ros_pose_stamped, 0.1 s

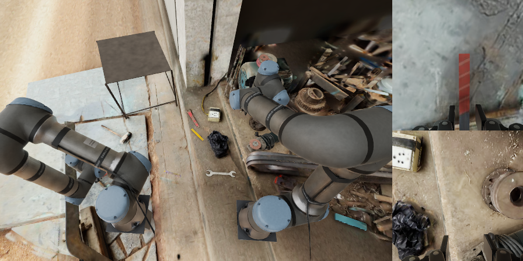R 518 -277 190, 0 0 -100, 12 -99 0, 45. L 231 596 -173, 0 0 -100, -76 -64 0, 27. Camera -121 -10 1073, 50 1 -87, 5 -100 2
right_pose: {position: {x: 0.5184, y: -0.2770, z: 0.1900}, orientation: {x: -0.998, y: -0.060, z: 0.002, w: 0.001}}
right_gripper: {position: 0.0446}
left_pose: {position: {x: 0.2306, y: 0.5959, z: -0.1734}, orientation: {x: 0.907, y: -0.421, z: 0.002, w: 0.001}}
left_gripper: {position: 0.0275}

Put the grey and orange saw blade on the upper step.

right_pose: {position: {x: 0.5185, y: -0.2769, z: 0.1900}, orientation: {x: -0.998, y: -0.060, z: 0.002, w: 0.001}}
right_gripper: {position: 0.0442}
left_pose: {position: {x: 0.2307, y: 0.5960, z: -0.1772}, orientation: {x: 0.907, y: -0.421, z: 0.001, w: 0.000}}
left_gripper: {position: 0.0280}
